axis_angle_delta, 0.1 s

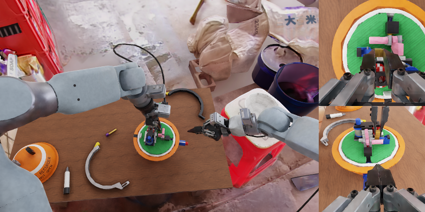R 426 -112 602, 16 86 -49, 98 -18 1, 0. L 456 5 582, -16 -29 -94, -98 17 12, 11. Camera 103 31 1381, 50 -4 -87, -8 -100 0

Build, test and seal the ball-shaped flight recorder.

right position: 0.0 0.0 0.0
left gripper: 2.4
